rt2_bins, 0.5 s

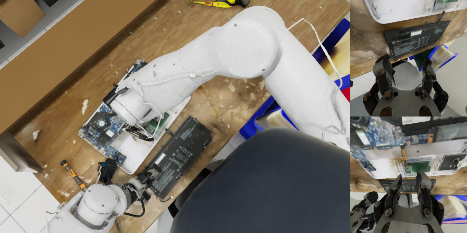R 399 -47 69, 0 0 -100, 7 -100 0, 37. L 254 67 72, -13 -52 -84, 18 -85 50, 79. Camera 206 14 1002, 15 -15 -98, -70 -71 0

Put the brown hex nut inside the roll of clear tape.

0 128 128 121 128 128 128 179 128 128 121 128 128 128 86
